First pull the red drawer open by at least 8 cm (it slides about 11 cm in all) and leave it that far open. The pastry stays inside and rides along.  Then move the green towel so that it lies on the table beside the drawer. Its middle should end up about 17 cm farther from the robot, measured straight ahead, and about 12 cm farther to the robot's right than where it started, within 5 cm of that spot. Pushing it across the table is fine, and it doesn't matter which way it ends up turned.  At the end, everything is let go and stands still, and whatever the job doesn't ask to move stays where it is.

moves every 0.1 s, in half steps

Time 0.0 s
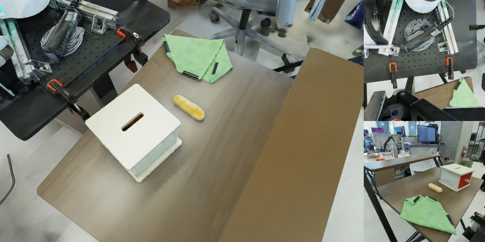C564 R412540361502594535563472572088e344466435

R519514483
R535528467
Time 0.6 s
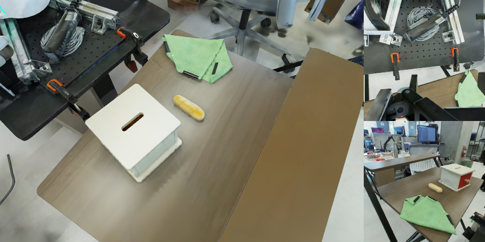C564 R420549353501594534564473572080e352461427

R553538449498500496495
R556540448492502492495
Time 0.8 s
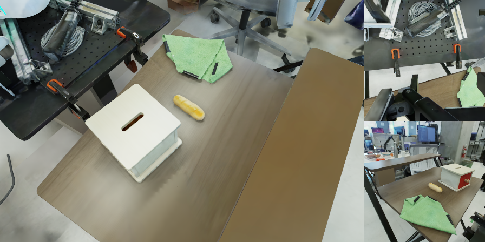C564 R423552350501595533564474572077e355460423

R562544444488502488500
R547534459490502490500
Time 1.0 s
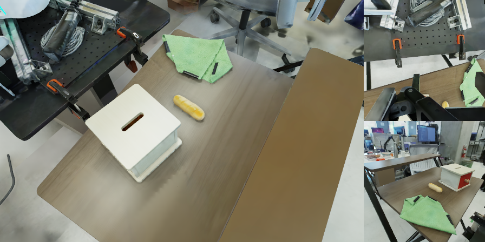C564 R427555346503596529564476573075e358459421

R547542461486502488495
R549552459482502485495
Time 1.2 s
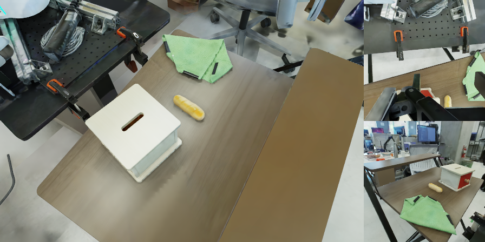C564 R430558342505597525565477573072e360458419

R553562457476504483500
R541550471482502487500
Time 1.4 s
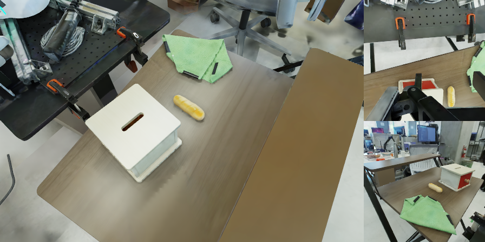C564 R434563338509598519565480574070e361458418

R541554473482504487495
R543558471478504485495
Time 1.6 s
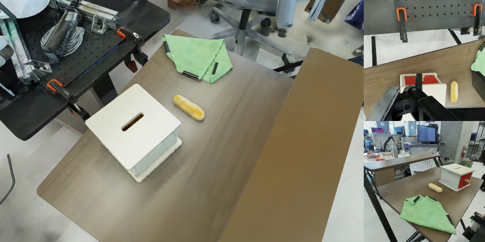C564 R437568335513598512565482574065e362458416

R549568465474506483500
R537556477480504487500
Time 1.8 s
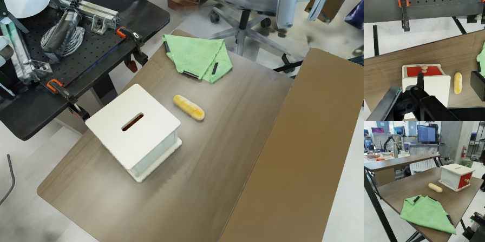C564 R439572333515599507565485574065e363458415

R535562481480504487495
R535568479478504485495
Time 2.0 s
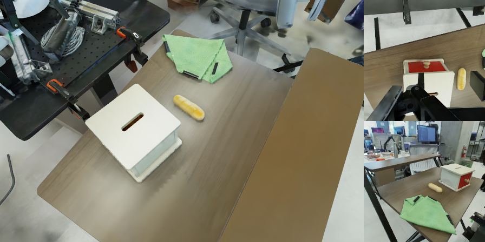C564 R442576331518598501566487574062e365457414

R537578475474506483500
R528564485482504487500
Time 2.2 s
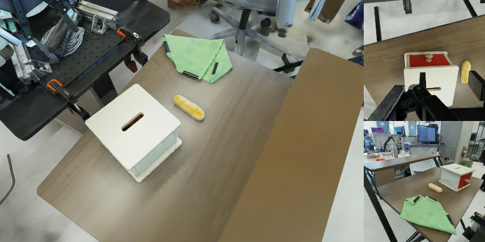C564 R444581329522597495567489573060e368457412

R520572487480502489500
R520576485478502487500
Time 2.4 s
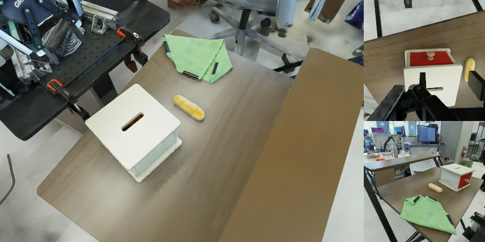C564 R446586328525596490567491573060e371457409

R519588483474504485500
R510572488480502491500
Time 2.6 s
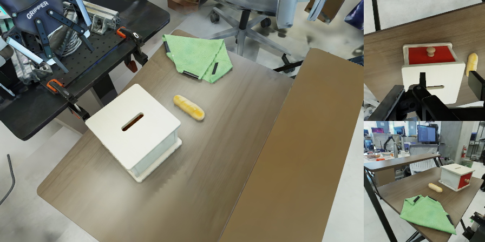C564 R448592328530594484568491573060e376457405

R500572488480502495500
R498562488480502495500
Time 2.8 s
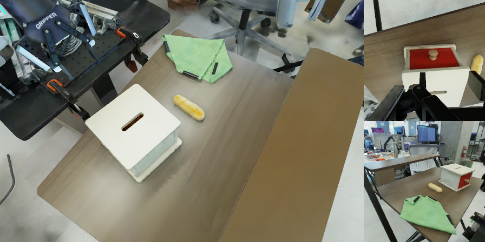C564 R448597328530593481569493572060e381458402

R498554486480502493500e625522482
R502546486480502495500e618522489
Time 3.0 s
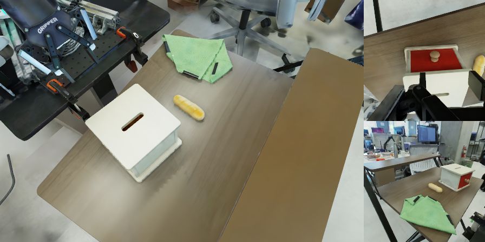C564 R447599327532592479569493572060e385458401

R504550488478502495500e622526489
R506550490480500497500e616528491
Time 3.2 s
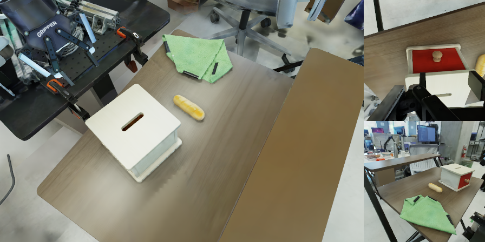C564 R447601327533591477570493571060e389459400

R508550494480500497500e610528493
R512548494480500497500e600528495
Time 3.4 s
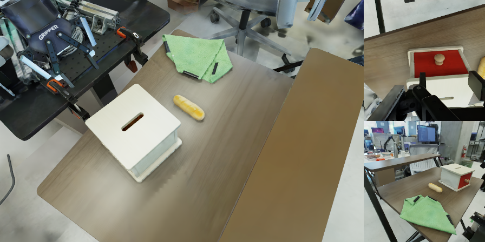C564 R446604327533591474571495571060e394460400

R516542492480500497500e586526496
R518534487482498497500e572524500
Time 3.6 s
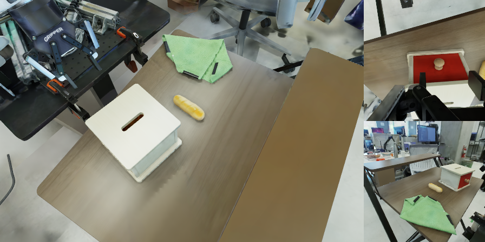C564 R446607329534589471571496570060e399462400

R515528478484498498500
R511522476486498498500
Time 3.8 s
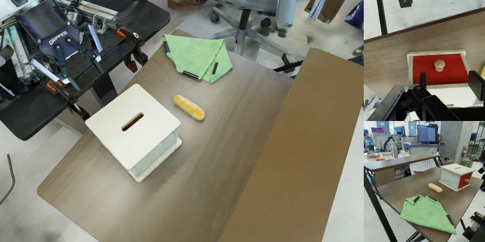C564 R447609328534588468571498570060e403463400

R507516480488498498500
R506508484492498498500
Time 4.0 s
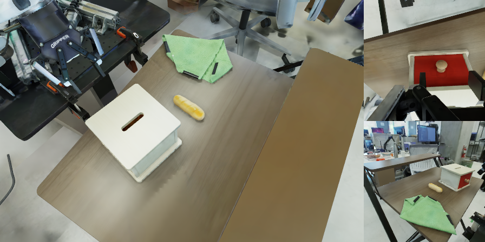C564 R447611328535588466571499570060e406464400

R506502488494498500500
R508496488
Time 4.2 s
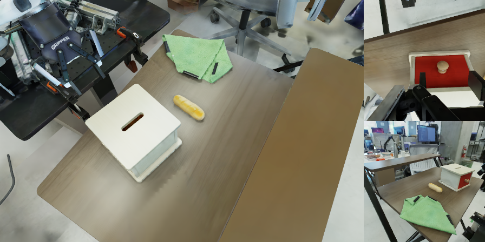C564 R447612327534587466571500570060e407464400

R508494490
R506494490
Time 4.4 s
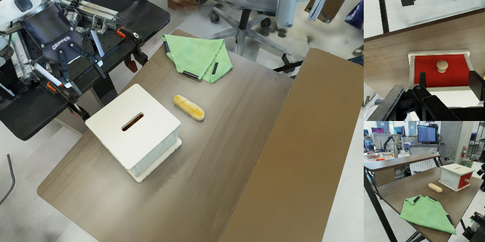C564 R447611327534587466571500571060e407464400

R504496490
R504496492
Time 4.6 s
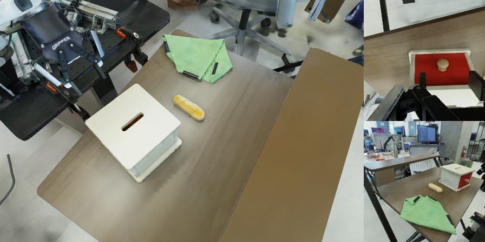C564 R447611327535587465571500571060e407464400

R502498496
hold
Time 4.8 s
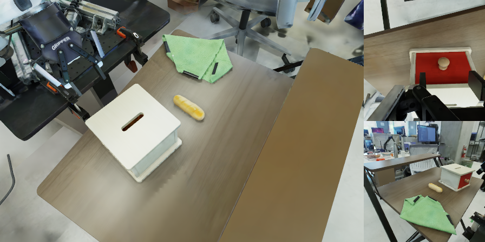C564 R447611326535587465571501571060e407464400

hold
hold
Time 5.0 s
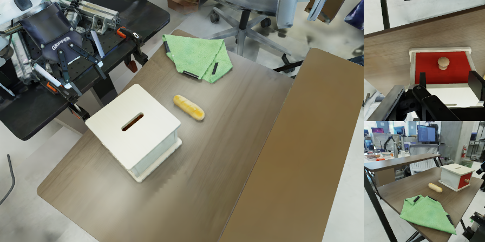C564 R448611326535587464571501571060e407464400

R510518494
R520536491
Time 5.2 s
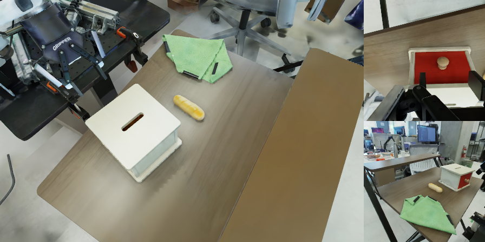C564 R448611326536586464570500571060e408465400

R526554485
R529568481
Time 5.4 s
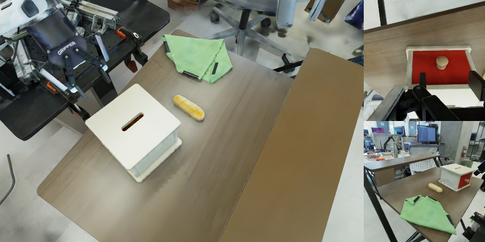C564 R451614325537586464569500572060e412467400

R531578479
R531584477504506502500
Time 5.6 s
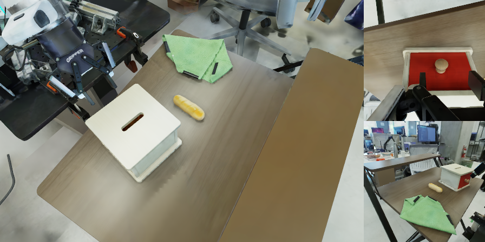C564 R454619323537586464569501573060e420471400

R525578477504506502500
R519570479504506502500
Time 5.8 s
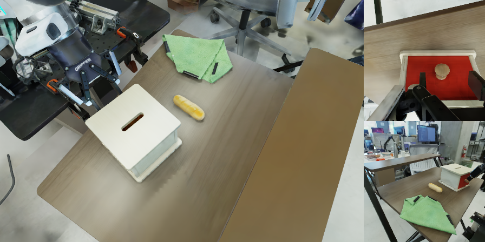C564 R455623322537586464569501573060e424474400

R513554482504506502500
R508540486504508500500
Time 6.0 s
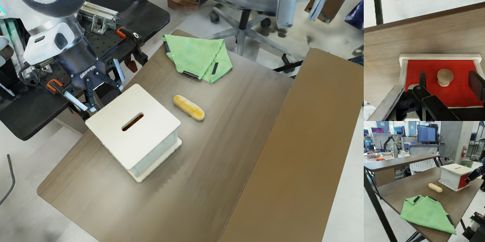C564 R456627321536586464569502573060e428478400

R504526492506508500485
R502516498506506498485
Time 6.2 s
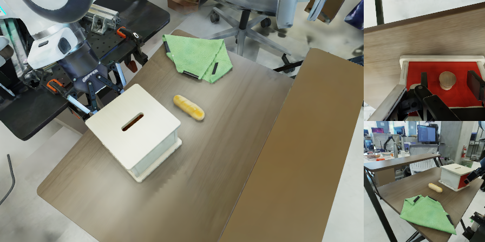C564 R457628320535586463569503572052e430479400

R500510502506506498488
R500508504506506498500
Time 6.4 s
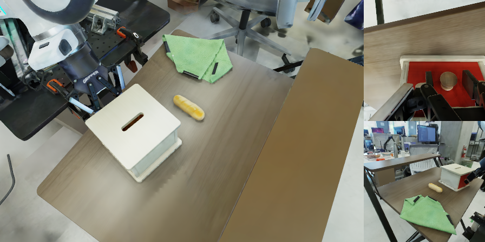C564 R457628319535586463569503572045e431480399

R500508506506506498500
R500508506506506498500
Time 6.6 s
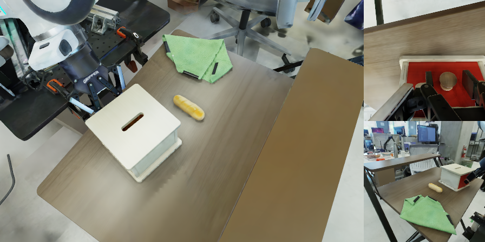C564 R457629320535586464570502572045e431480399

R498506506506504498500
R498504504
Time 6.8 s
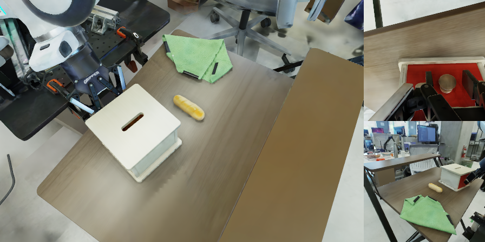C564 R457630320535586464571500570045e430480398

R498500502
hold
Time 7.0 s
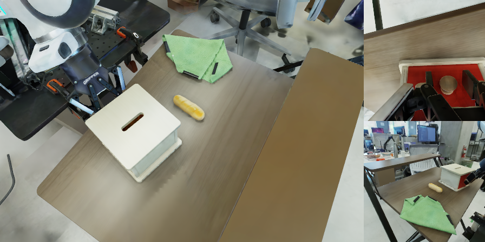C564 R457630320535587464571500570045e430480398

R500496502
R500496502500498500460
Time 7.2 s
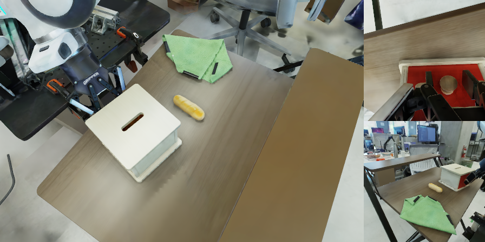C564 R457630320535587465571500571043e430480398

R500496502500500500460
R500496502500500500460
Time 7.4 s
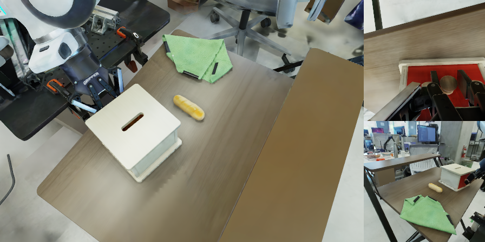C564 R457630320535587465571500571027e430480398

R500496502500500500469
R500496502500500500477
